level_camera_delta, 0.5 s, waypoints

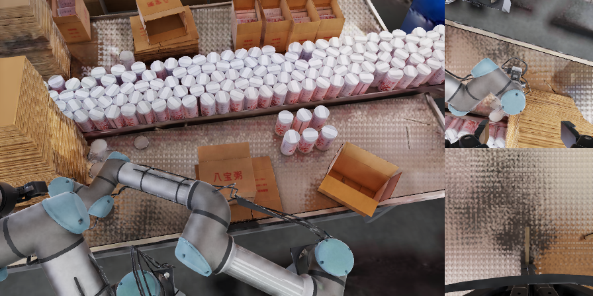R -523 1240 428, -4 98 21, -98 0 -20, 3. L -488 742 261, -16 93 34, -91 0 -42, 87. Camera 1254, 0 88 48, 100 0 0

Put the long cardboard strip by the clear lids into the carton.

R565422494499501499497 L500500500500500500501
